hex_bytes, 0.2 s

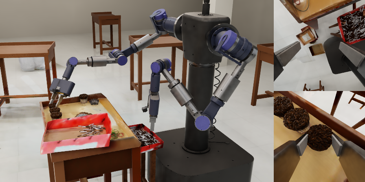R -509 762 1830, -33 75 -57, -86 0 50, 46. L 77 738 1519, -6 100 0, 0 0 100, 89. Camera 808, 0 34 94, 100 0 0

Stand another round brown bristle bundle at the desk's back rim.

800800800800800800463800800800800800800000
